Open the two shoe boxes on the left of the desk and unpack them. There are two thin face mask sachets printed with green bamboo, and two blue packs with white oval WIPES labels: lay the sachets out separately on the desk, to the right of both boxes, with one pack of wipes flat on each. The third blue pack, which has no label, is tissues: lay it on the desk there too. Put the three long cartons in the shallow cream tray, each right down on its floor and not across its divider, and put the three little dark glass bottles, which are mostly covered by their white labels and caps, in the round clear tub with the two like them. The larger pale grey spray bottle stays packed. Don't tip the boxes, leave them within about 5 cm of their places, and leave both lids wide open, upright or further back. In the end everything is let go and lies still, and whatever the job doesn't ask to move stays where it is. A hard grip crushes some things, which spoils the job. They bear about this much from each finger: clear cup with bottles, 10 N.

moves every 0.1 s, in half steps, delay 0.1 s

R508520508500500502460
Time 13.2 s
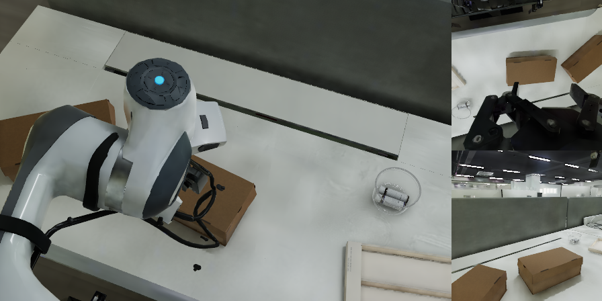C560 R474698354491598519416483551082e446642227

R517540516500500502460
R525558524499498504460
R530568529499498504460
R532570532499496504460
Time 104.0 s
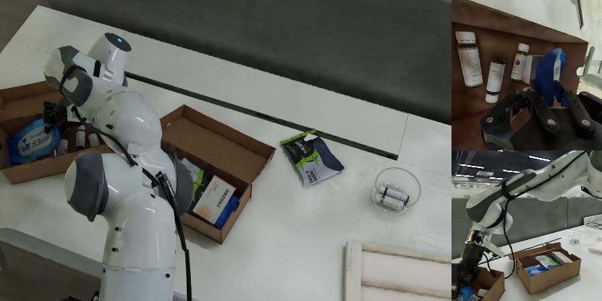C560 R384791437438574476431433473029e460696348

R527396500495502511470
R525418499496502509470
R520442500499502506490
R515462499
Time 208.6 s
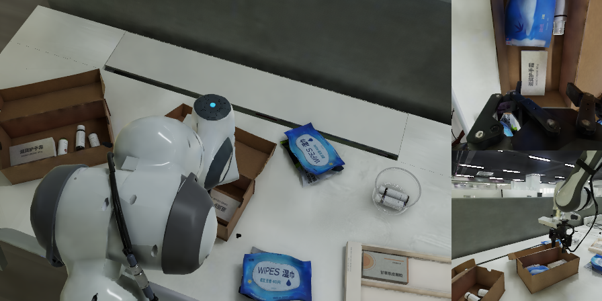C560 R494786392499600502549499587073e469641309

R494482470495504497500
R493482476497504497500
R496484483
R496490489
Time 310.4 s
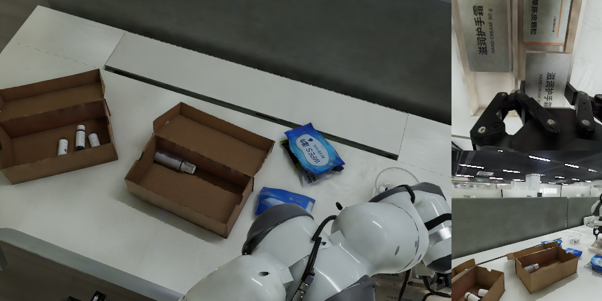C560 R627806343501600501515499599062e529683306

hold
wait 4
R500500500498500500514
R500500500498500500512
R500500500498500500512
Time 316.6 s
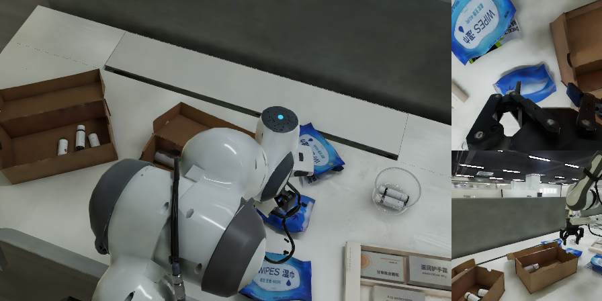C560 R523788384500600498429501570074e484643308

R417484514506480499500
R419486513506480499500
R419486513504480499500
R421488513505480497500
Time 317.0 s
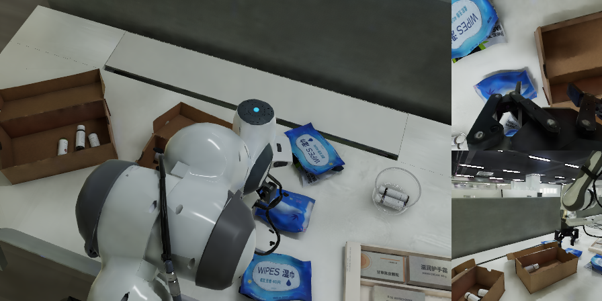C560 R511787388499600499422500563074e481643309

R419488515505480497500
R419488515504480499500
R420486517504482499500
R422486517504482499500
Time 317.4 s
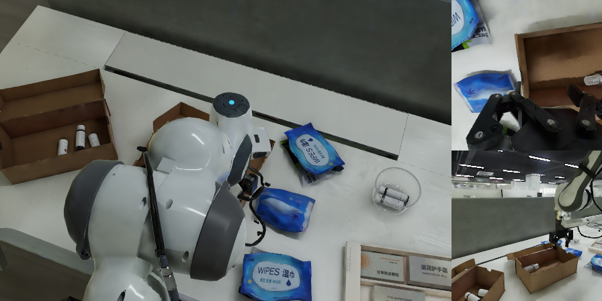C560 R500787392499600499417500555074e478643310

R424486520504482499500
R423486522504480499500
R425488524504480499500
R426490527504480499500
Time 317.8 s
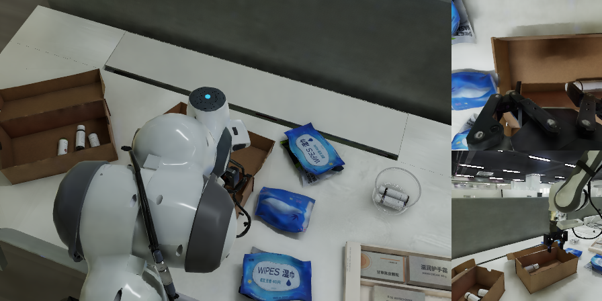C560 R489787396500600499412500547074e475643311

R426492528504482499500
R426494530502482500500
R425498532502482500500
R425500532500480500500
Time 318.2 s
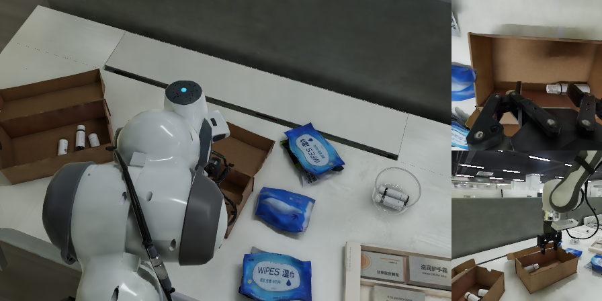C560 R478785401500600501408500539074e472643313

R427502533500480500500
R427502535500480502500
R427502535500482502500
R427502535500480502500
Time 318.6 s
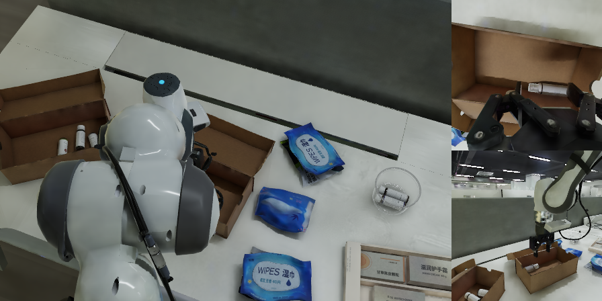C560 R467785406500600501405500530074e470645315

R426502537500480500500
R426502537500480500500
R426504539500480500500
R426504539498480502500
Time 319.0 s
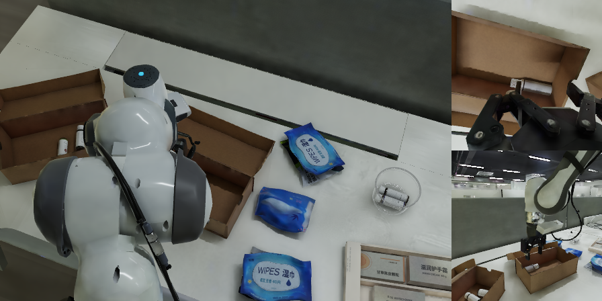C560 R457786411501600501402500521074e467648319

R428504539498480502500
R427502541500480502500
R427502543500480502500
R427504543500478502500
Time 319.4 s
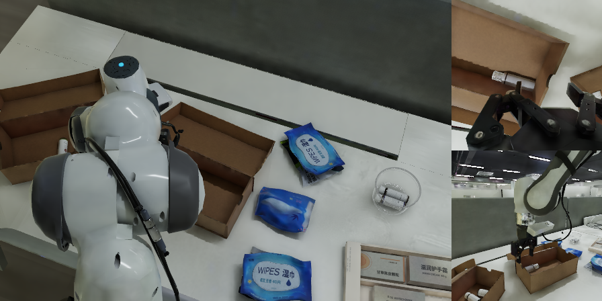C560 R447786417500600501401500513074e465651323

R427504543500478502500
R427504543500476502500
R426504545500476502500
R426502545500474502500
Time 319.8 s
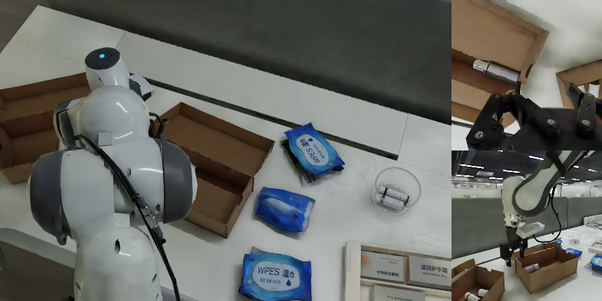C560 R438786422501600501400501506074e462655327

R426502547500474502500
R426504547500474502500
R425504549498474502500
R425504549497474503500
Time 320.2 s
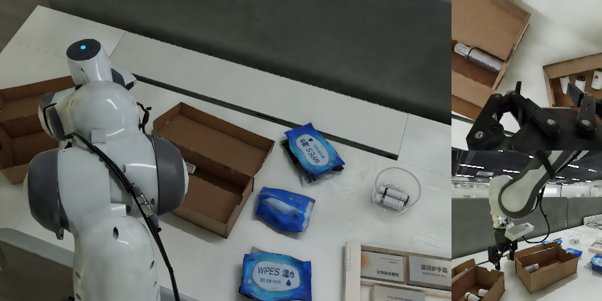C560 R427786429501600501400501496074e459660331

R425504549499474504500
R425504551499472504500
R428504547499474504500
R435502543499476504500
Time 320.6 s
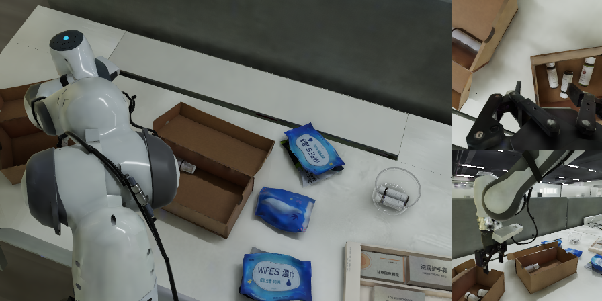C560 R417787435501600501401501487074e455667336

R442502538499478504500
R459500528499482504500
R464500523499484504500
R467498519499486504500
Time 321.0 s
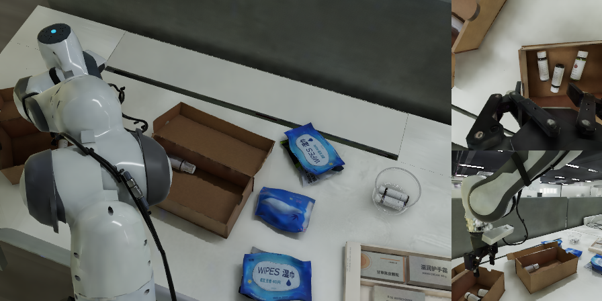C560 R412787440501600501402501482074e452672338

R467498517499486504500
R468498515499486504500
R468498515499486504500
R468496513499486504500
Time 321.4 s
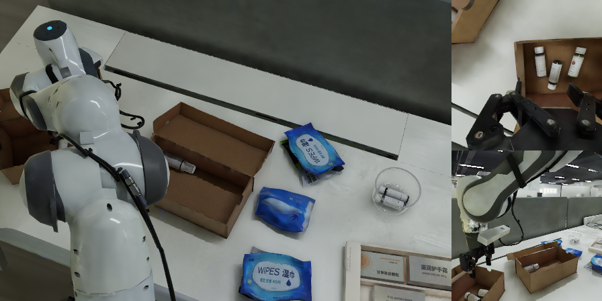C560 R409788442501600500402501479074e451675340

R468496513499486504500
R473496510501486504500
R478496507501488504500
R483496504499488504500
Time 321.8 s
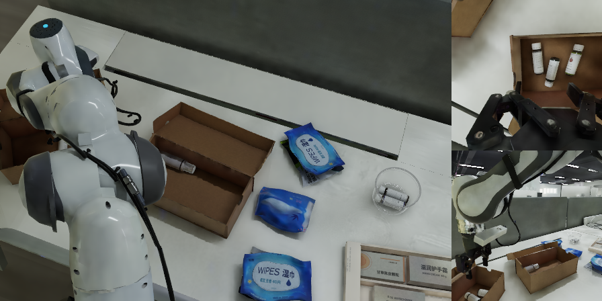C560 R407788443501600501403501478074e450677340

R485496503499490504500
R485496501499490504500
R485496501499490504500
R488496499499492504500
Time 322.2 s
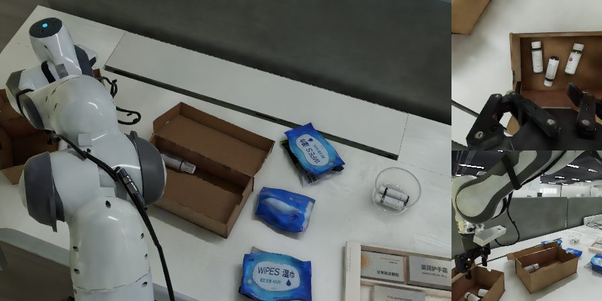C560 R406788443501600501403501475074e450677341

R492496500
R496498499
hold
hold
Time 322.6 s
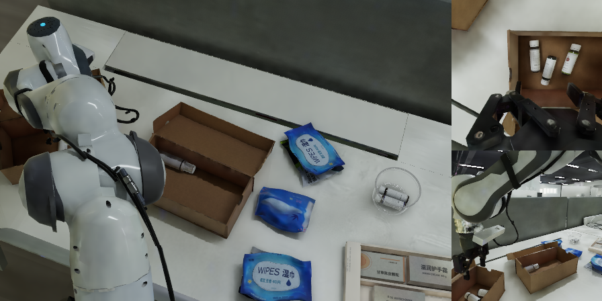C560 R405787444500600501404500473074e449678341

hold
R483506486500506500461
R464514476500512500461
R449520464500516500465
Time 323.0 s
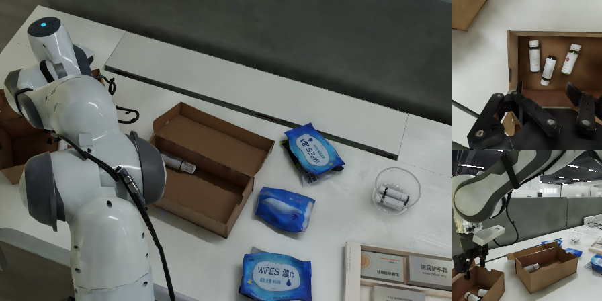C560 R404788443499600500404499473062e449678341

R440524458500520500474
R434526455502522498483
R436526455504524499493
R442532458504526499500
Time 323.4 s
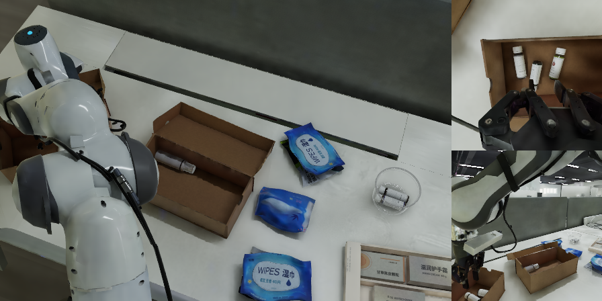C560 R394791437499600498402499480035e446679340

R451538462504528499500
R466550470504522499500
R474560478504516499500
R487564487506512499500
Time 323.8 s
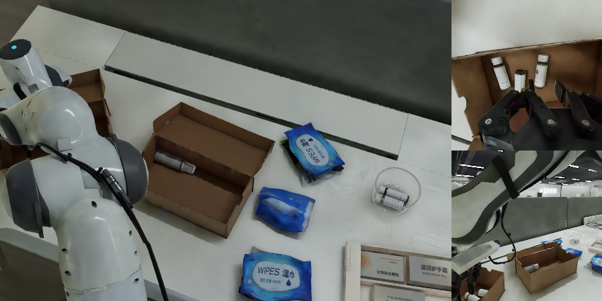C560 R387797432499600498401499487036e442680340

R495562493506510499500
R500548498507510497500
R502538500507508497500
R502528502507508497500
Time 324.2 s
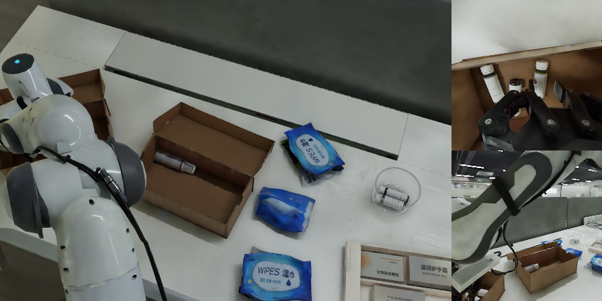C560 R387806431499600498401498489036e441684341

R499524504507508497500
R499516506507508497500
R499516506507506497500
R498518508507506497500
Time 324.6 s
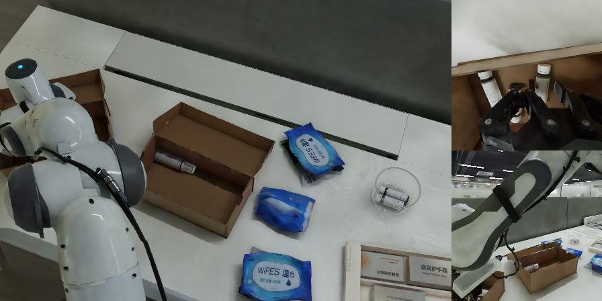C560 R387809430498600498401498489036e441686342

R498520510507506497500
R498522510507506497500
R496518509507506497500
R495512511507506497500
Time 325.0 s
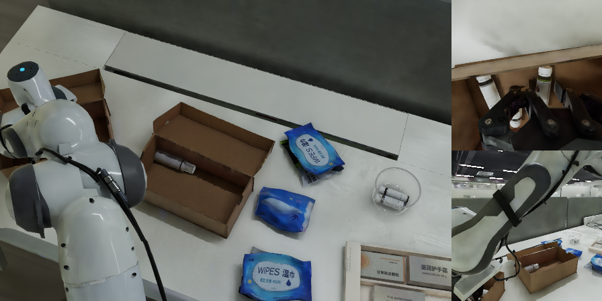C560 R387811430498600497401498489036e441687342

R495506511507506495500
R497504512507506495500
R498502510507506495500
R498502510507506497500
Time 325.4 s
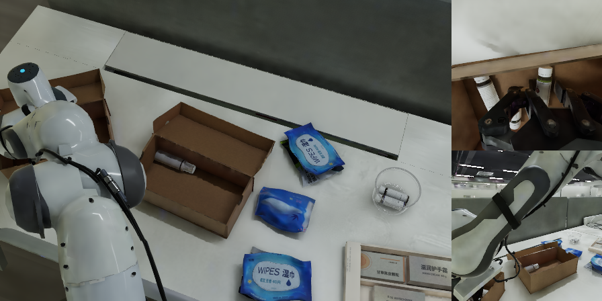C560 R387812430499600498401499490036e440688342

R498502508507504497500
R499502504
hold
hold
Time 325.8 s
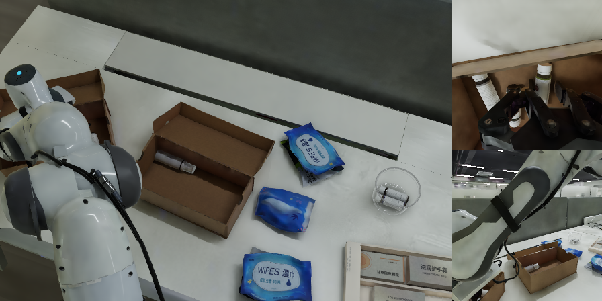C560 R386812431500600501400500492036e439688342

R504500499
R505500497
R503500497
R501500496
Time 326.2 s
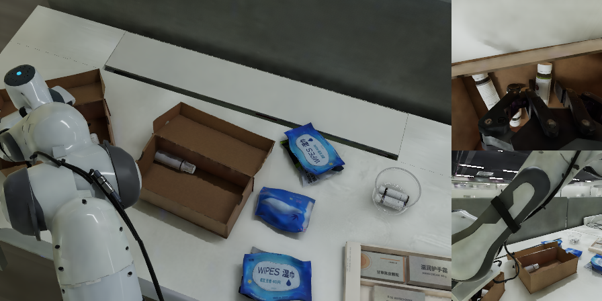C560 R386813431500600501400500492036e438688342

R501500496
R501500496
R501500496
R501498496
hold
R500496498
R500496498
R500496498
R500496498
R500496498
R500496498
R500496498
R502496498500502500463
R502498498500502500463
R502498498500500500467
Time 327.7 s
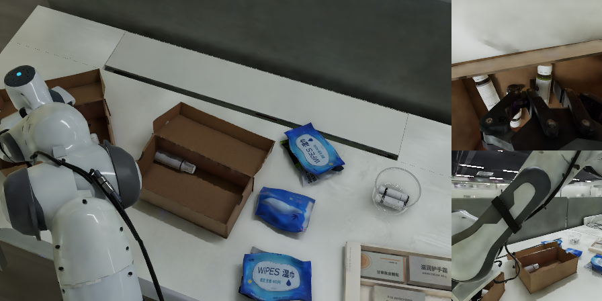C560 R387812431500600501400500492024e439687342

R500500498500500500476
R500500500500500500476
R500500500500500500476
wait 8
R500476500
R500452500
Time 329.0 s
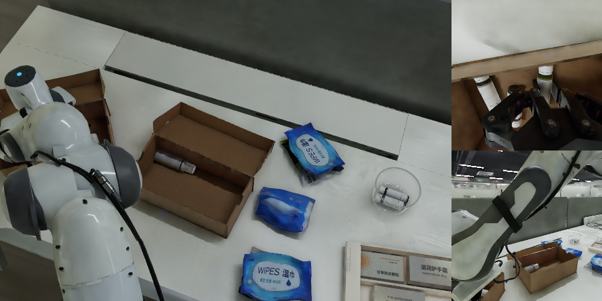C560 R387812431500600501400500492023e439686341

R500430500
R501416496
R504412491
R505412487
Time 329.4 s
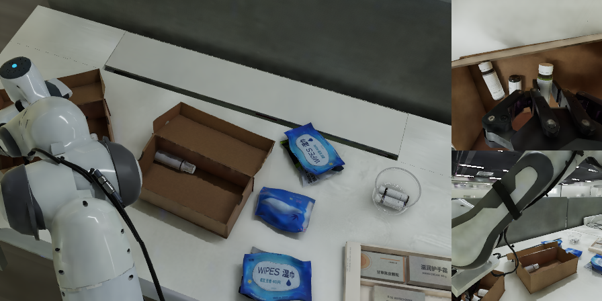C560 R386803433499600503400500492023e440682340

R510416484494502499490
R514420483494502501490
R532432478494504501490
R547444474492506500490
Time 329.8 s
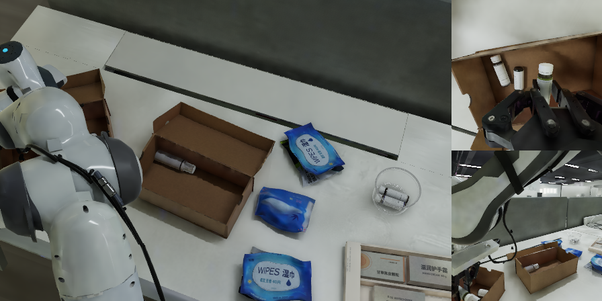C560 R388789433500600504400501492023e442673337

R564462469491508502490
R571476469491508502490
R575484468493508503490
R573488469495508505490
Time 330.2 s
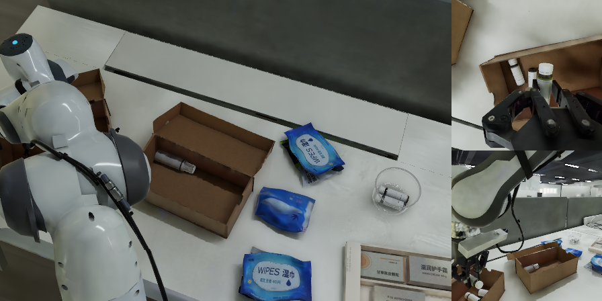C560 R399785431502600502400502496023e447667334

R570488473497506505490
R569488475497506505490
R569486477497506505490
R568486478499504506490
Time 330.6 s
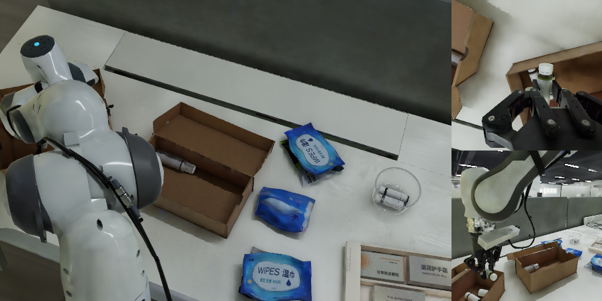C560 R411784428503600501400503502023e452662332

R570486481499504506490
R571486483499504506490
R571486483499504506490
R571486485501504506490
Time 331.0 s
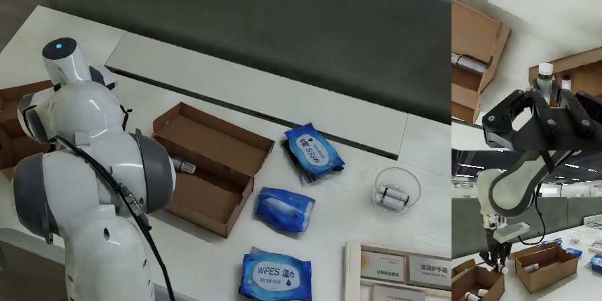C560 R422783425503600501400502506023e456657329

R577484485501504506490
R584484484501506506490
R587484485501506506490
R566484488501504506490
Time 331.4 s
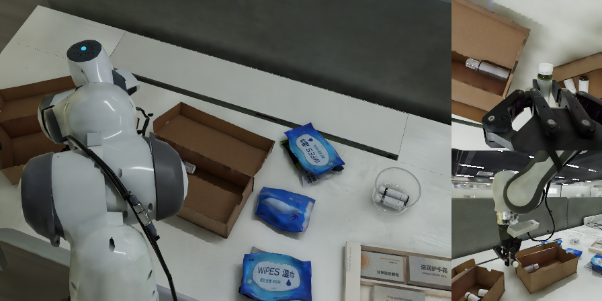C560 R436782422502600501401502511024e461654326

R559486491501502506490
R557486492501502504490
R561486491501504504490
R567486493501504506490
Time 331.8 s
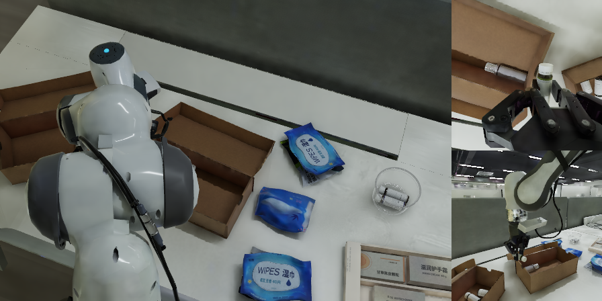C560 R446782420503600500401502515024e464651323

R571484493501504506490
R573484494501504506490
R573484496503504505490
R571484495503504505490
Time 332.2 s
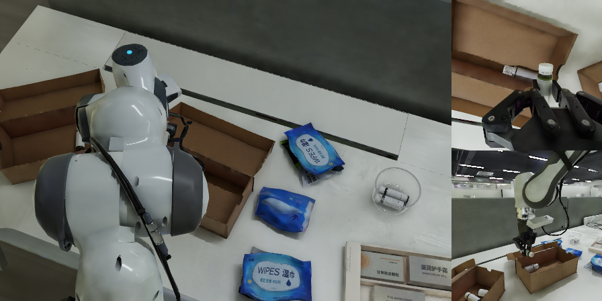C560 R459781418502600500402502519024e468649320

R575484494503504507490
R579484493503506507490
R586484493503506507490
R566484496503504505490
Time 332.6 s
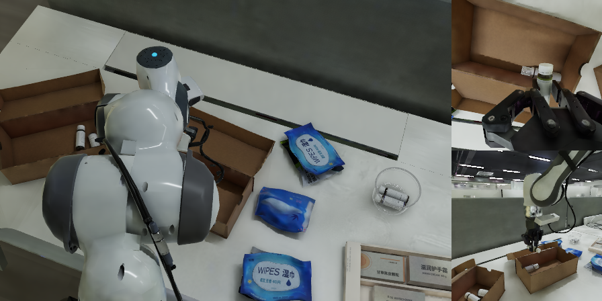C560 R470780416502600500403502523024e470647318

R560484499503502505490
R557484501503502505490
R562486499503504507490
R570486499503504507490
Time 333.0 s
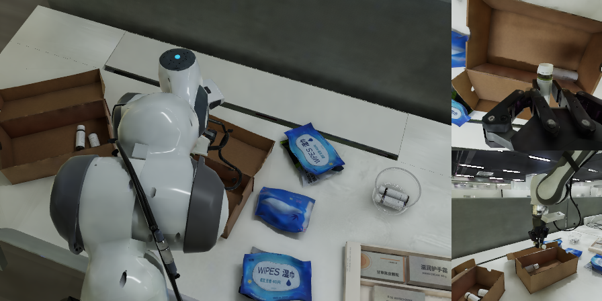C560 R482779413502600500404502527024e474646316

R574486500503504505490
R574484500503504505490
R572484500503504505490
R570484499503504507490
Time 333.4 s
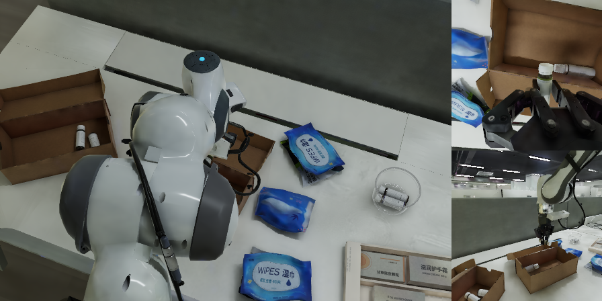C560 R494778411503600500405503531024e477646315

R572484500503504507490
R572484500503504507490
R574484500503504505490
R573484502501504504490
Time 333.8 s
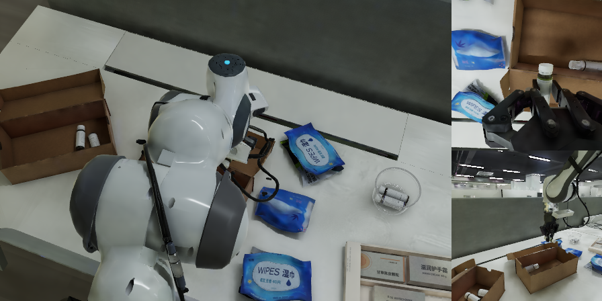C560 R506777408502600500407502536024e480646313

R573482504501502504490
R574482508503502507490
R574482508503504507490
R576482509501504506490
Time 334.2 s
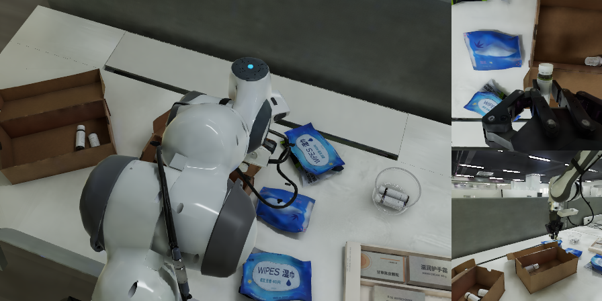C560 R517776405503600501408502539024e483645312

R578484509501504506490
R577486511501502506490
R577490513501502506490
R579492514500504508490
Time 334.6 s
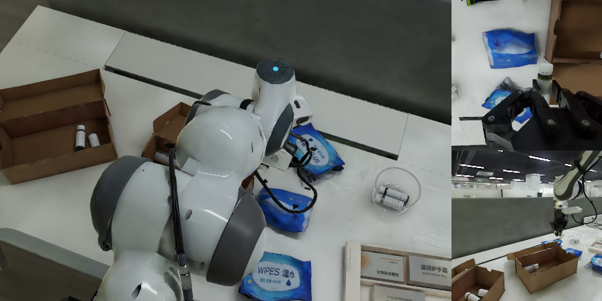C560 R529774403503600501410503543024e486646311

R578498516500504508490
R580502518500504508490
R582506518501502506490
R582508518501502506490
